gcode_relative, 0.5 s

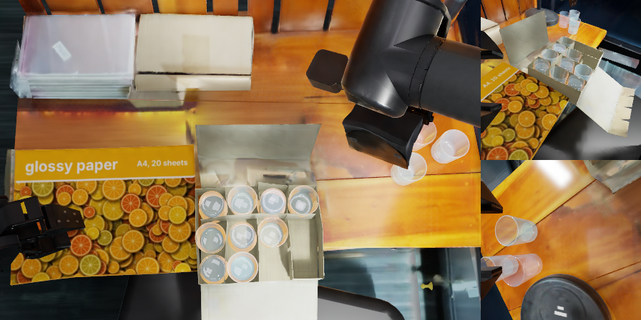R 417 -191 135, -9 -30 -95, 92 -38 3, 55. L 224 284 193, 23 -69 -69, -47 55 -70, 49. Camera 156 39 990, 23 2 -97, 9 -100 0

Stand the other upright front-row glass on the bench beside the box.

T1 G91 G1 X-95.0 Y96.8 Z0.8 A7.7 B-3.2 C-5.3 S55.4
T2 G91 G1 X0.0 Y0.0 Z0.0 A0.0 B0.0 C0.0 S48.7
